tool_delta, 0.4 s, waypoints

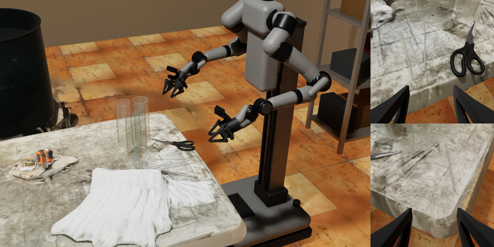R -85 1010 2056, -55 52 -66, -77 0 64, 51. L 109 1015 1659, -86 52 1, 1 0 100, 51. Base. Camera 1120, 0 50 87, 100 0 0

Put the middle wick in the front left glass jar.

R500500500500500500499 L500500500500500500499 B519492506
